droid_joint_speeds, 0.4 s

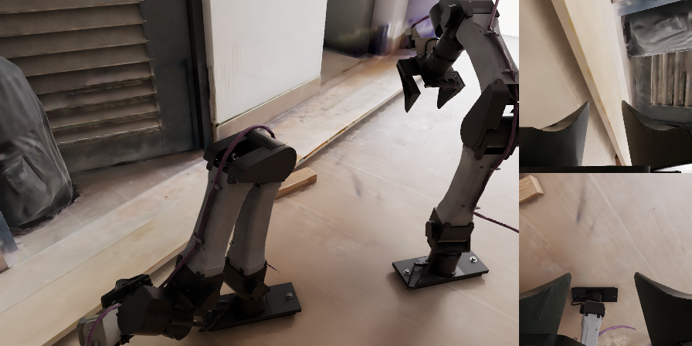R joints -11 84 110 -88 -5 -10, 267 -275 313, 46 0 -89, 1 -100 0, 87. L joints 120 77 13 22 64 -33, 39 486 81, 61 74 -29, 42 1 91, 45. Camera -541 340 746, 80 -19 -57, -23 -97 0

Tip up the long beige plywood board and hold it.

[0.00, 0.00, 0.00, 0.00, 0.00, 0.00, 0.00, 0.05, 0.32, -0.06, 0.52, -0.06, -0.31, 0.49]
